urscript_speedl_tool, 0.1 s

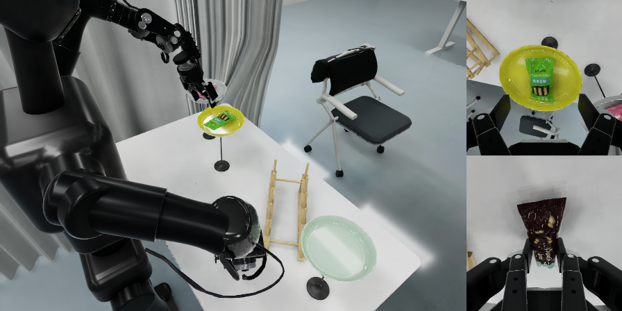R 4 877 471, -8 86 50, -99 -1 -13, 31. L -98 560 867, 27 95 12, -71 12 70, 87. Camera 901, 0 68 73, 100 0 0

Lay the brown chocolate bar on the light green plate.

speedl(in_tool([-0.079, -0.045, -0.188, 0.29, 0.05, 0.47]), a=5) # right
rq_move(197) # right
speedl(in_tool([0.000, 0.000, 0.000, 0.00, 0.00, 0.00]), a=5) # left
rq_move(0) # left
